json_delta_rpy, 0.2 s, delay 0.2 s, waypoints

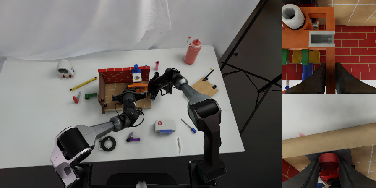R 434 -57 57, 12 48 -87, -98 21 -2, 27. L 396 46 145, 86 5 -50, -6 100 0, 11. Camera -7 -10 940, 42 0 -91, -3 -100 -1

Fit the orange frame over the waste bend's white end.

{"right": {"position": {"x": 2.1, "y": 1.9, "z": 0.0}, "rotation": {"roll": 0.0, "pitch": 0.2, "yaw": 0.0}, "grip": 0.33}, "left": {"position": {"x": 0.1, "y": 2.0, "z": 0.0}, "rotation": {"roll": 0.9, "pitch": -0.2, "yaw": 0.1}, "grip": 0.00}}
